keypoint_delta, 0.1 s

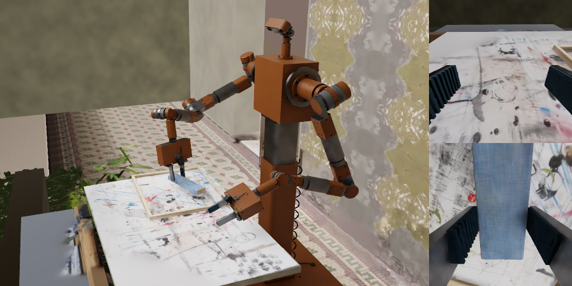R -166 800 1755, 11 99 -12, -75 0 -66, 47. L 5 782 1368, -88 36 -32, -34 0 94, 88. Camera 864, 0 34 94, 100 0 0

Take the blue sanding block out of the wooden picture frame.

R501499500467500472532500529 L498499503500499499500499499
